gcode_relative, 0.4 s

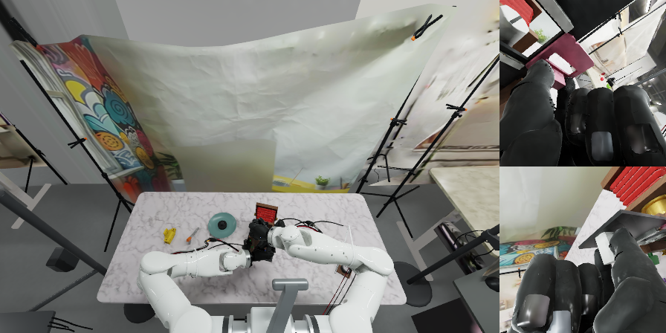R 433 8 357, 49 -14 -86, -25 -97 1, 14, tips 25 -142 204, 33 -148 187, 12 -122 113, 25 -126 115, 25 -115 98. L 423 -43 241, 94 -24 -25, -24 -97 1, 19, tips -10 152 188, 0 168 191, -9 130 109, -4 127 98, 8 126 85. Camera -88 66 1320, 69 -1 -73, -1 -100 1

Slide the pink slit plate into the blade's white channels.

T1 G91 G1 X0.0 Y0.0 Z0.0 A0.0 B0.0 C0.0 S0.0
T2 G91 G1 X1.4 Y4.8 Z0.3 A0.0 B0.0 C0.0 S0.0
